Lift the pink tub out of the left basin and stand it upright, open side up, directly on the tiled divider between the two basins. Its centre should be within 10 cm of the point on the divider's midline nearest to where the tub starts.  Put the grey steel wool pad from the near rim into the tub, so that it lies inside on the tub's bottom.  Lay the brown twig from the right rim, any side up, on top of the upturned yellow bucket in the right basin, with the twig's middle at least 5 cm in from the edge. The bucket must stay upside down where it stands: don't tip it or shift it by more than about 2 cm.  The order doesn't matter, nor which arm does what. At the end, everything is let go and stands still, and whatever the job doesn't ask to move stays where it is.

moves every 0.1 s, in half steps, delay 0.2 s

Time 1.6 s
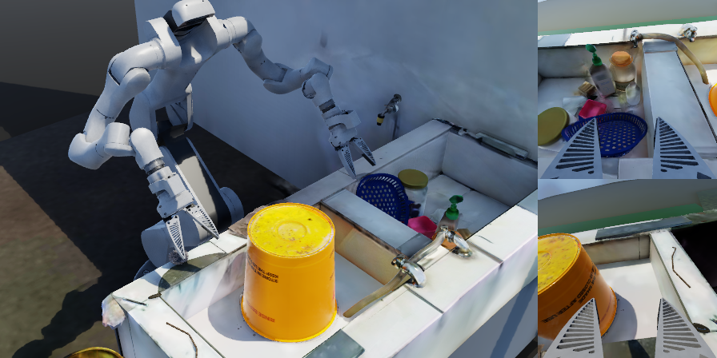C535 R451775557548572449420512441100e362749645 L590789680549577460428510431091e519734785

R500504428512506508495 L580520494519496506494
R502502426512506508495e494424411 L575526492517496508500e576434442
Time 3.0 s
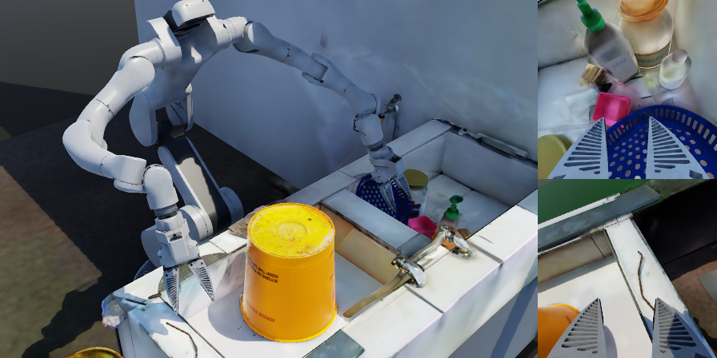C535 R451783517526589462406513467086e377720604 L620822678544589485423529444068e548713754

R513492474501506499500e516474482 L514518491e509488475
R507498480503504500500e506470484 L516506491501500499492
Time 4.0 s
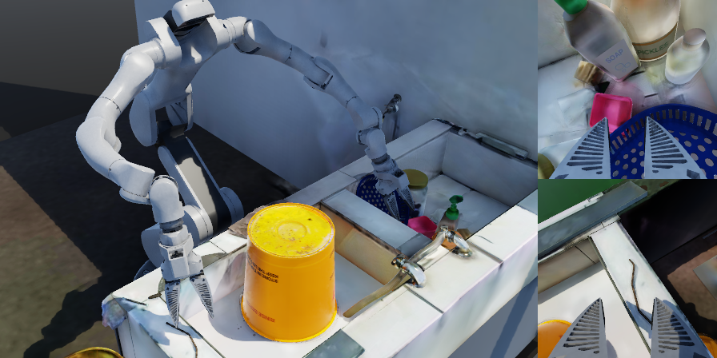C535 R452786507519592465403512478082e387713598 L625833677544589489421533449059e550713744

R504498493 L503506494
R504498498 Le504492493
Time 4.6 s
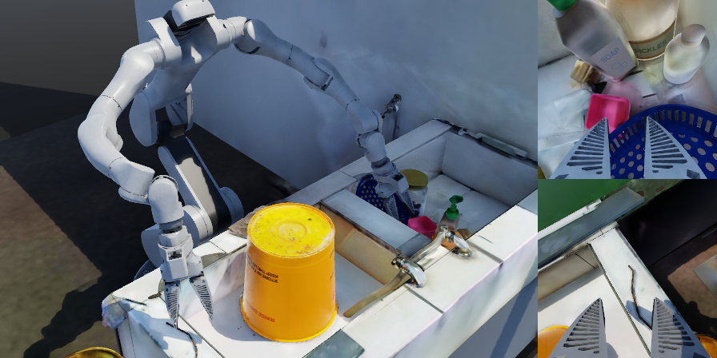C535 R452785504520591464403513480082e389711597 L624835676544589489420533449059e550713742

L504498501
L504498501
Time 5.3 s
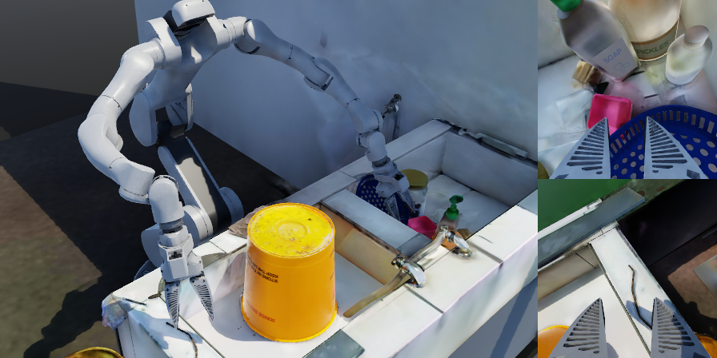C535 R452786504518591464403512481073e391712597 L626835677545589490421534449055e550713740

R513544458500510497483 L523552477499500501489
R515542468500508497481 L517548481499500501490
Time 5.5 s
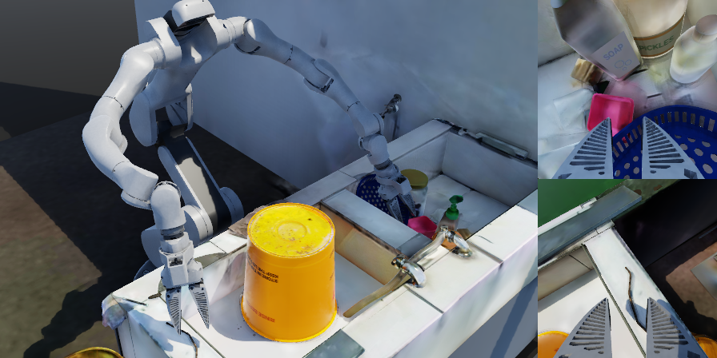C535 R452789501517592463402511482058e394712597 L628839677544589490421534449047e550713737

R513540474500504497491 L509542481
R512530484500502497491 L505530486
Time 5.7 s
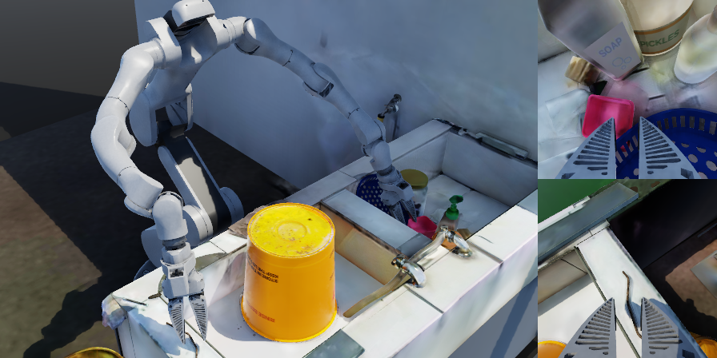C535 R452795496516592463402511486040e401712596 L630846675544589490421533449036e548715729

R509518490 L501522490
R505510494 L500512492
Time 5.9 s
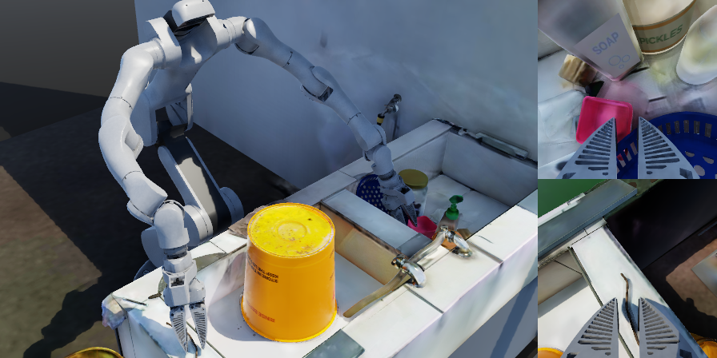C535 R453799495516592463402512486033e405712597 L631849675544589490421533449034e547716724

R504508496 L498508493
R503504497 L500504494
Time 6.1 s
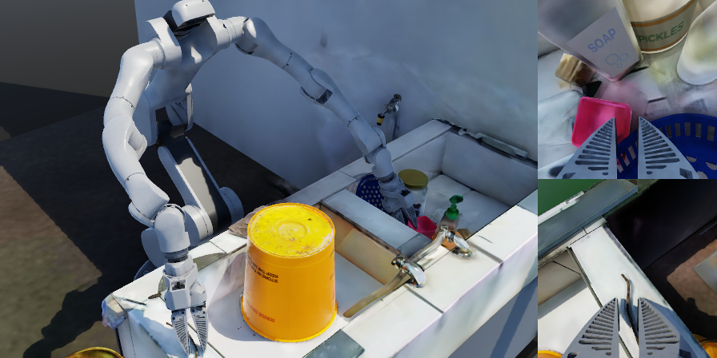C535 R453800495516591463402512487031e406711597 L631850674544589490421533449034e546716722

R503502497 L500504494
R501500496500500500480 L498502496499500499481
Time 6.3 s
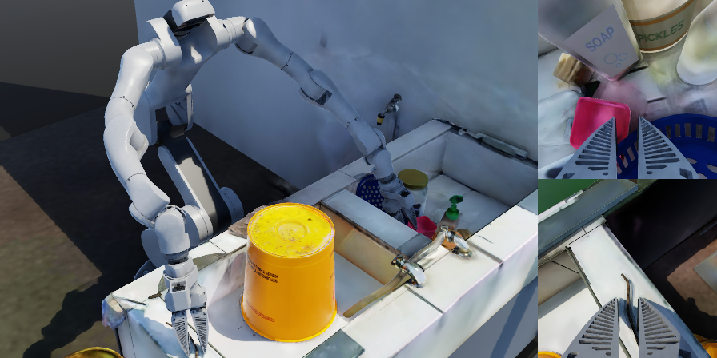C535 R453801494516591463402512487031e407711597 L631851674544589490421533449034e546716720

R500500497500500500480 L498500496499500499481e499504504
R504498498500500500491 L499502501500500500492
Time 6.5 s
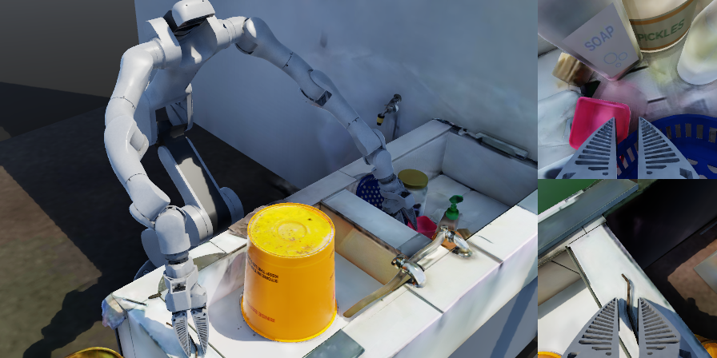C535 R453801494516591463402512487026e407711597 L631851674544589489421533449029e546716720

hold
hold
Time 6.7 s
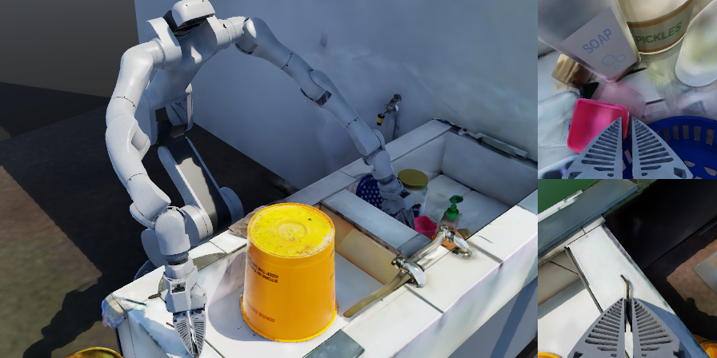C535 R453801494516591463402512487009e408711597 L631851673544589489421533449013e546716720

L498500496
L498500496
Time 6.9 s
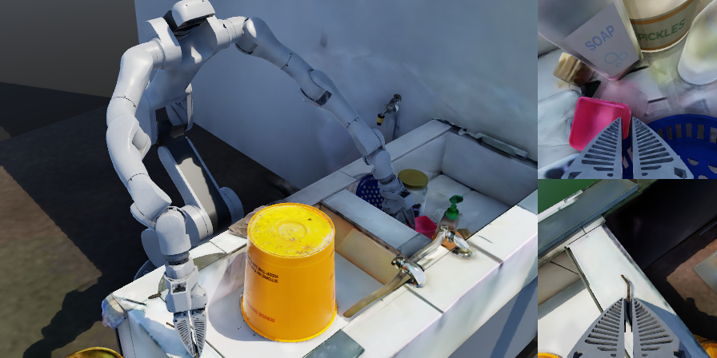C535 R454801494516591463402512487010e408711597 L631851674544589490421533449013e546716720

R500498500500500500490 L498500496500500500486
R500500500500500500490 L500500497500500500486
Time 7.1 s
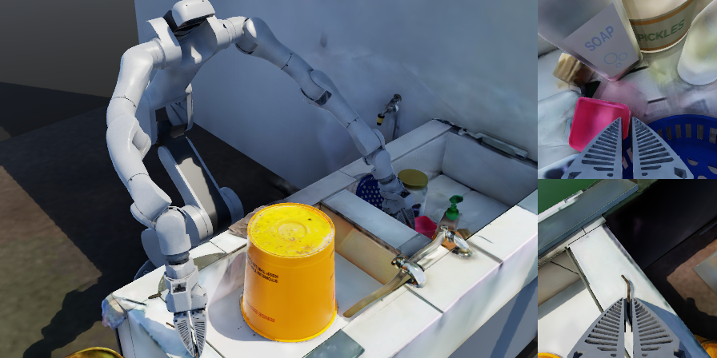C535 R454801494516591463402512487010e409711597 L631851674544589489421533449014e546716720

hold
hold
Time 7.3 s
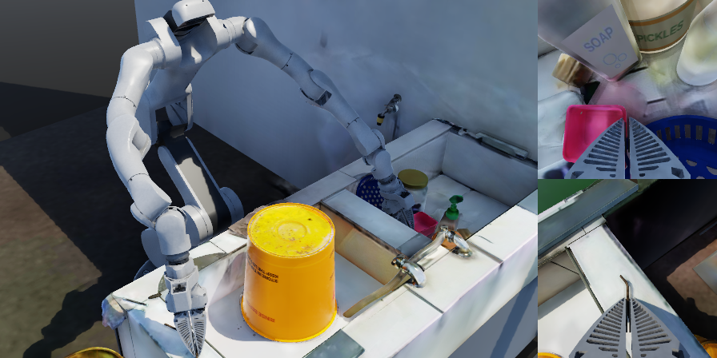C535 R454801494516591463402512487004e409711597 L631851674544589489421533449003e546716720

hold
R500488500 L507488493500510500497
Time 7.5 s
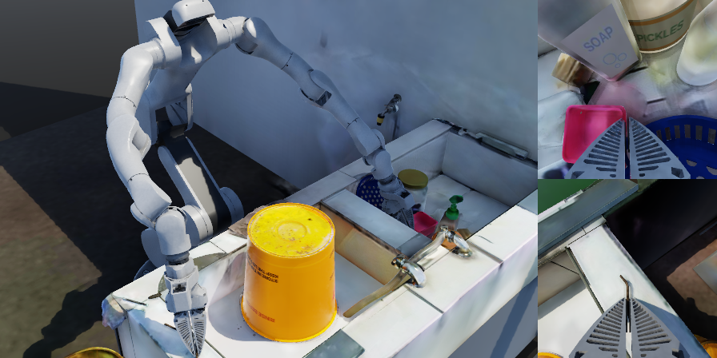C535 R454801494516591463402512487004e409711597 L631851674544589489421533448003e546716719

R500478500 L513476488500518500497
R501468501 L519460488501524499497
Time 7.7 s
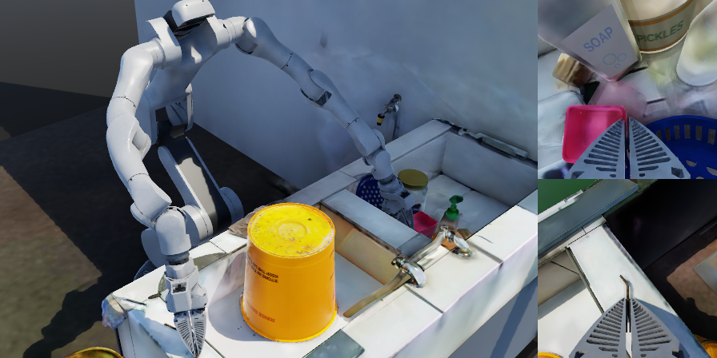C535 R454801494516592463402512486004e408711597 L631851673544589489420533450003e546716720

R500462500 L521452489500524497497
R500458500 L515444492499512499497
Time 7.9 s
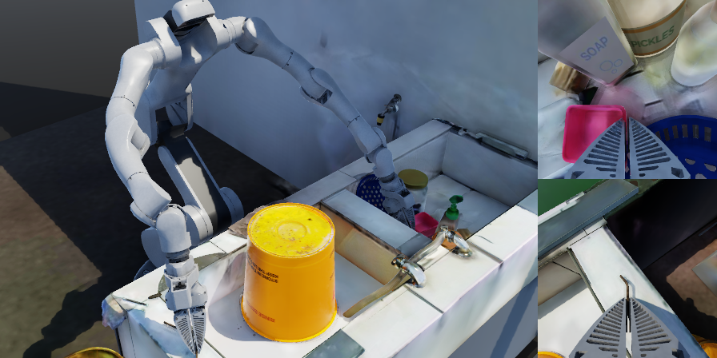C535 R454799494516592463402511486004e408710596 L632849671542589486416533456003e547715722

R501454499 L511440499
R501454499 L503436500
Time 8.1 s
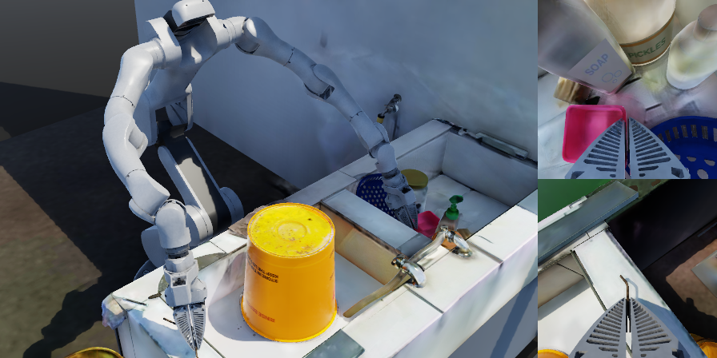C535 R453795494516592463402511486004e406709596 L633844670542589482414533462003e549712726

R501454499 L500436500501496499497
R501454499 L497438503e508490539
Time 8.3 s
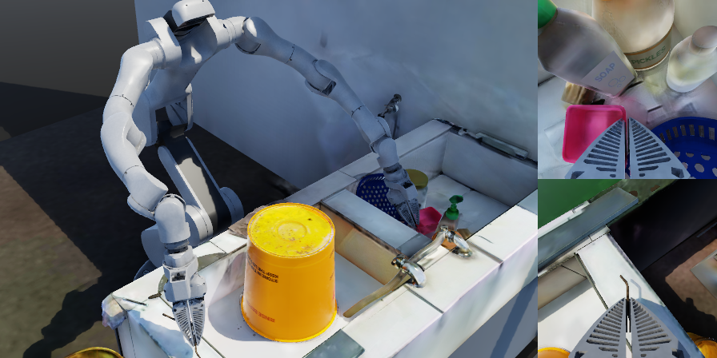C535 R453791494516592463402511486004e406708595 L633839669541589482413533462003e551710730

R504454498 L493440502500496500497e505492537
R504470498 L489474512
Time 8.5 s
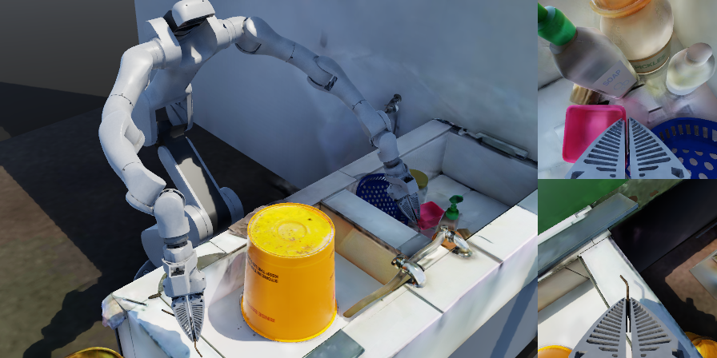C535 R453787494516592463402511486004e405707595 L633832668542589482414533461003e552708733

R503486500 L495496512
R501496501 L502500507
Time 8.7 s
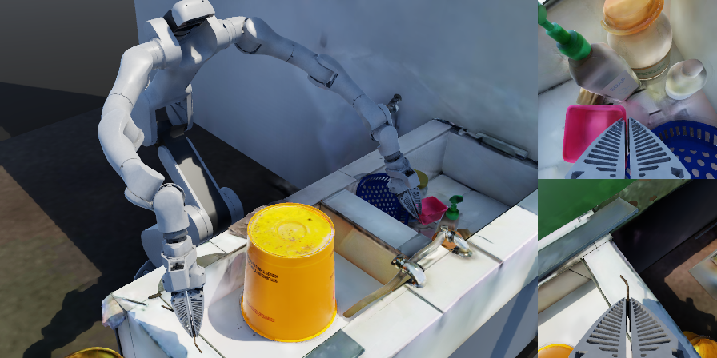C535 R453784494516592463402511486004e405705594 L633827668542589482414533460003e552707736

L499500504
hold
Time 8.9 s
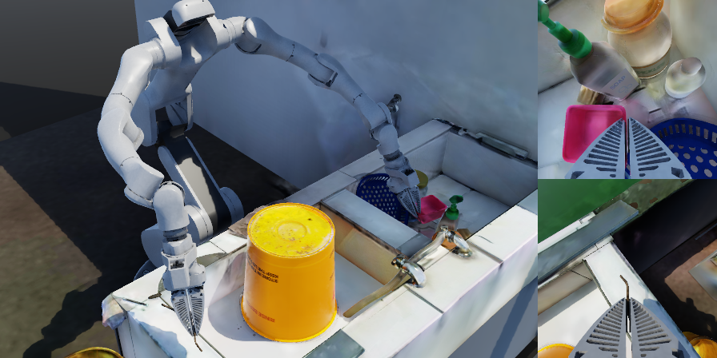C535 R454783494516591463402511486004e405705594 L632826668542589483414533460003e552707737

L502500504
L502500504
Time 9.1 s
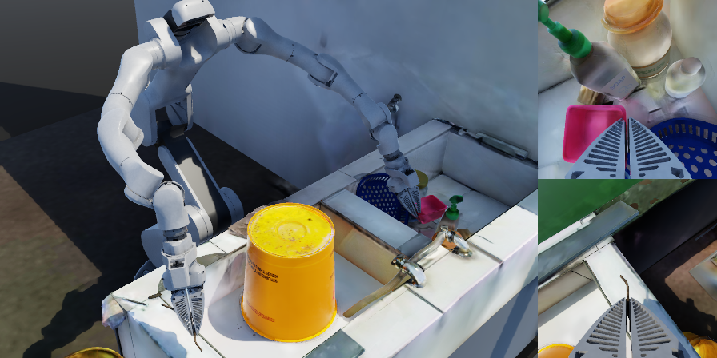C535 R454782494516591463402512486004e405705594 L632826668542589483414533460003e552707737

L502500504
hold
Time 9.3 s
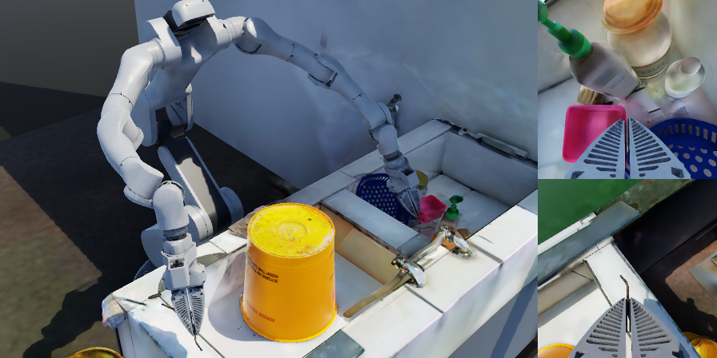C535 R454782494516591463402512486004e405705594 L632826668542589483414533460003e552707737

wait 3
R511486512500496500496 L496486499501498501497
R523474526500490500496 L488470495501494501497
R529466537500484500496 L484452485499492501497
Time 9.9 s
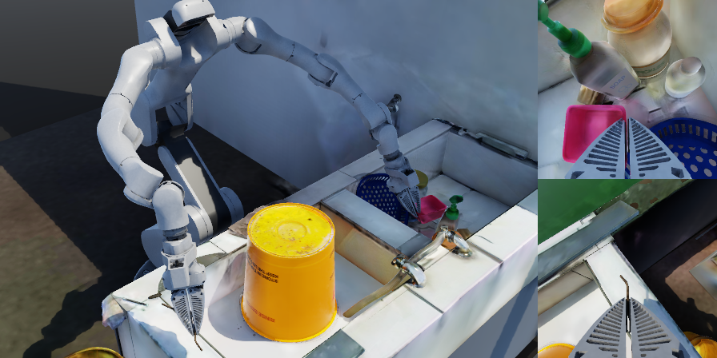C535 R454782494516591463402512486004e405705594 L632826669542589483414533460003e552707737

R532462542500482500496 L479448484499492501497
R534460543500482500496 L479448487500492503497
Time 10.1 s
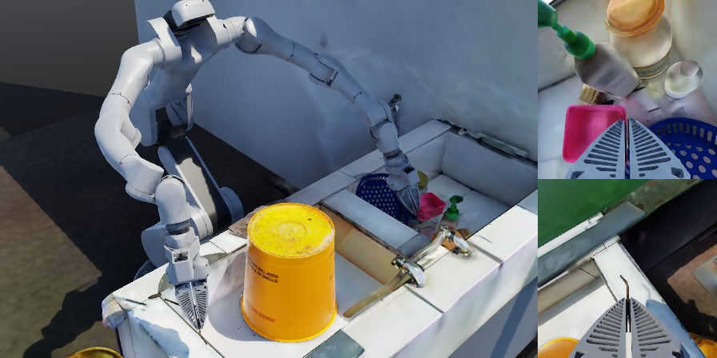C535 R457779497518591464402513482004e403705594 L631822668542589484415532458003e553706738

R534460543499482501496e473482494 L478448486500492503497
R534458543499482501496e474476493 L476448481500494503497
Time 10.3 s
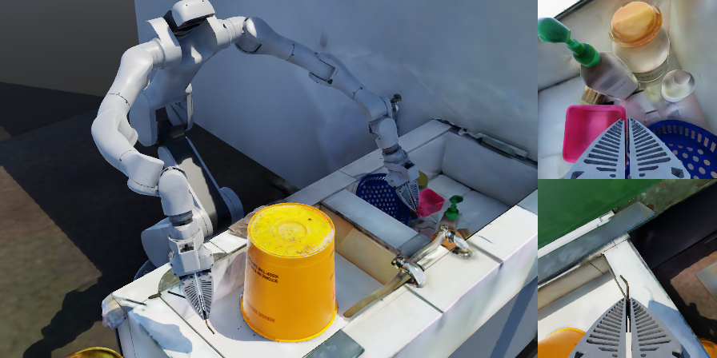C535 R461774502521591465404513476004e401705594 L629817667542590485417531455003e553705738

R533444532497482500496 L475448480500494503497
R536444532499482499496 L476448481499492501497
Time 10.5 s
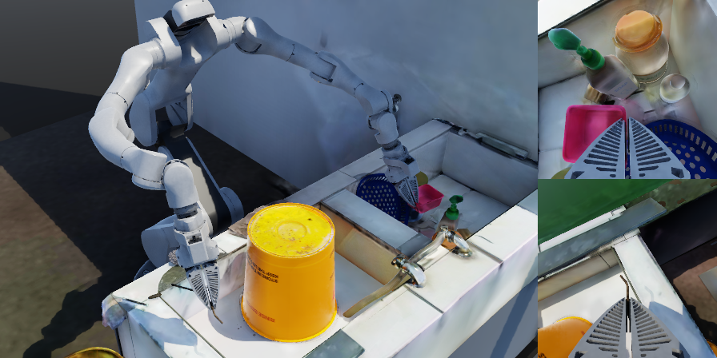C535 R465772507522592467405512470004e398704594 L627812666541590487418531452003e553704738

R536454540500482500496 L475448480499492501497e507474493
R539456543499482501496e490470493 L473450482500492503497e511458491
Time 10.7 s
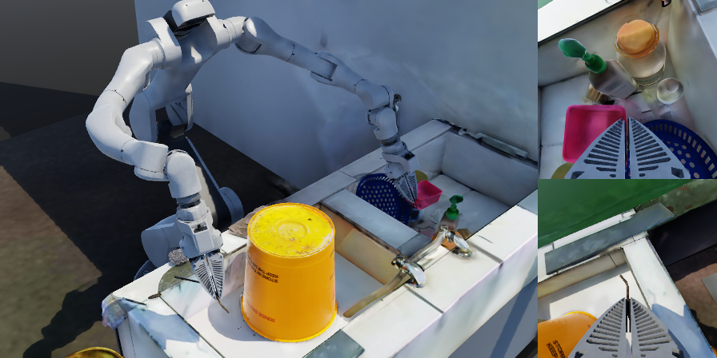C535 R468767511525591468407513464004e397702593 L625806664541590488419530449003e553703738

R538452542497480500496 L494434486499490499497
R543448539497482497496 L498432485499490499497
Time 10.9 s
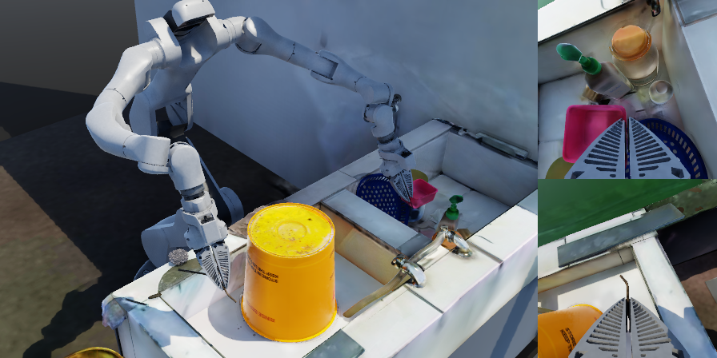C535 R472764516526592471410512458004e397700593 L620803662539591489419528448003e554702737

R544460544499480499496 L484444485499492501497e506466487
R544468547499480499496 L480446480499490501497
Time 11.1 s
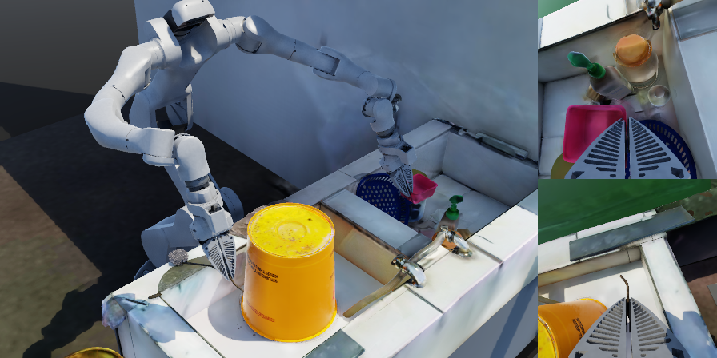C535 R477758521529592472414513451004e396697592 L618796660539592490422527444003e555697736

R547474550499480499496 L479448476499488501497
R548486554499480501496e503476497 L466462469499490501497
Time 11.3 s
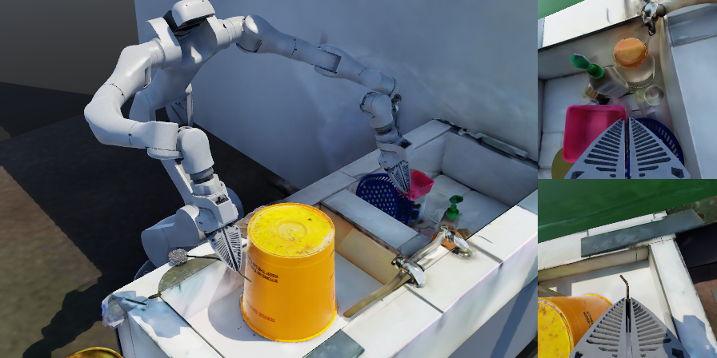C535 R480756525531591474416513447004e396696592 L616792659538592490423526442003e555695734

R550488555499480501496e504474496 L468462466497490500497
R555478549497482497496 L480446463494486497497e503382473
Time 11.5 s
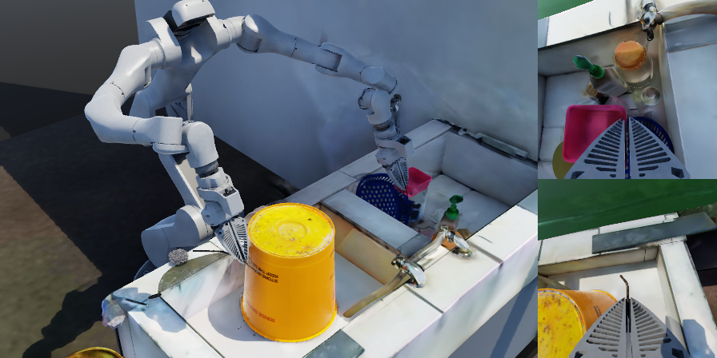C535 R484755530532592476420512441004e397694591 L612790657536593492424525440003e556692732

R554486551498482496496 L483440453493486496497e495394463
R551502557501480499496 L476446443491488498497
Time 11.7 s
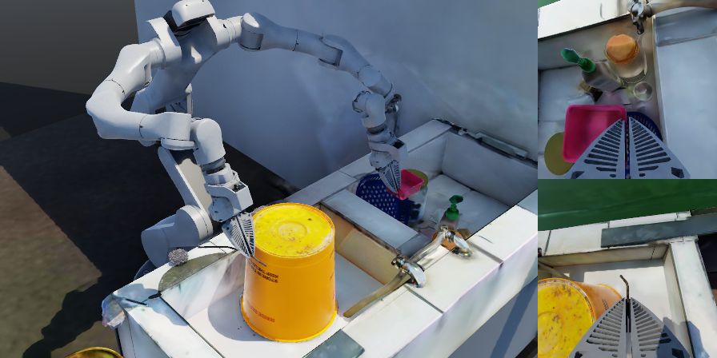C535 R488754535533592478424512436004e397692591 L606790656535594495425525438003e556683730

R548504557500480500496e515484498 L465460440491490498497
R548506557499480501496e514478496 L457482449496492499497
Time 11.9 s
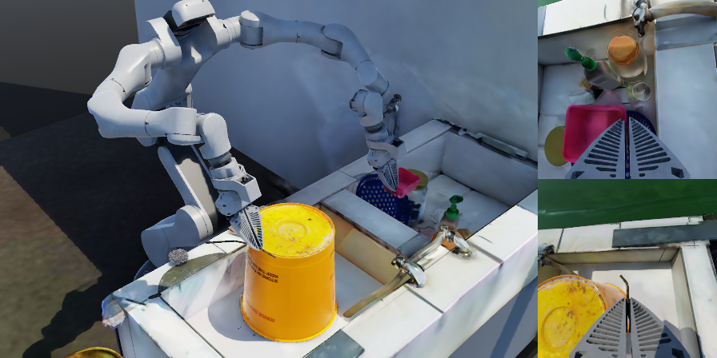C535 R494753541536591480428513432004e398692591 L604787653535594496429524434003e556674726

R552492550499482499496 L456484450497492500497
R554490548497482497496 L456486450497494500497
